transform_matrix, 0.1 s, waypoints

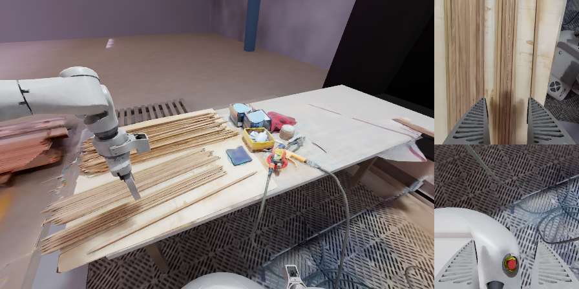R 221 -227 -276, 25 0 -97, 1 -100 0, 119. L 447 331 125, 0 0 -100, -84 -54 0, 83. Base. Camera 53 26 646, 78 1 -63, 1 -100 0
right matrix: 0.969 0.005 0.248 0.221 0.005 -1.000 0.002 -0.227 0.248 -0.001 -0.969 -0.276; gripper: 0.119
left matrix: 0.542 -0.840 -0.001 0.447 -0.840 -0.542 0.003 0.331 -0.004 -0.001 -1.000 0.125; gripper: 0.083
base: 0.000 0.000 0.000

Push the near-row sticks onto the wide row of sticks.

right matrix: 0.967 0.005 0.253 0.221 0.005 -1.000 0.002 -0.227 0.253 -0.001 -0.967 -0.276
left matrix: 0.551 -0.834 -0.005 0.446 -0.834 -0.551 -0.001 0.330 -0.002 0.005 -1.000 0.126; gripper: 0.084
base: 0.015 -0.002 -0.023
